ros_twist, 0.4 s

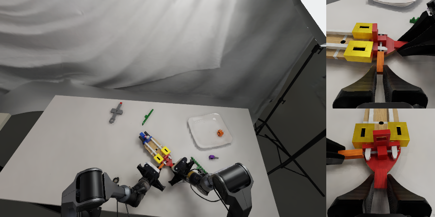R 276 -85 21, 52 59 -62, 75 -66 1, 18. L 249 -8 36, 74 -42 -53, -55 -83 -11, 10. Camera -70 -37 919, 64 3 -77, 9 -100 3

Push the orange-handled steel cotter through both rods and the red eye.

right_twist: {linear: {x: -0.002, y: 0.004, z: -0.001}, angular: {x: 0.00, y: 0.00, z: 0.02}}
right_gripper: {position: 0.004}
left_twist: {linear: {x: -0.015, y: 0.017, z: 0.002}, angular: {x: 0.00, y: 0.00, z: 0.00}}
left_gripper: {position: 0.000}
